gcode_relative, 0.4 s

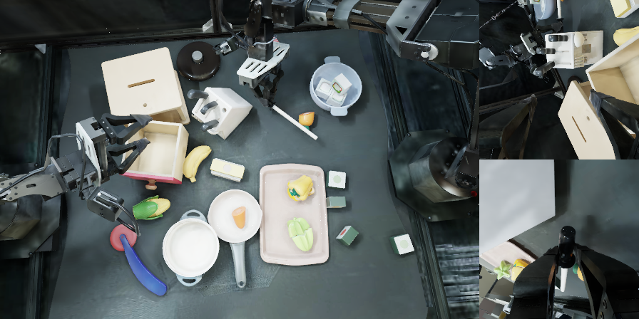R 207 -108 51, -49 -4 -87, 68 -64 -35, 14. L 102 142 181, 46 -78 -43, -29 33 -90, 60. Camera -97 -12 714, 24 -3 -97, -9 -100 1

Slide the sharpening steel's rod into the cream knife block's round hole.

T1 G91 G1 X-0.1 Y0.1 Z0.4 A0.1 B-0.1 C-0.2 S0.0
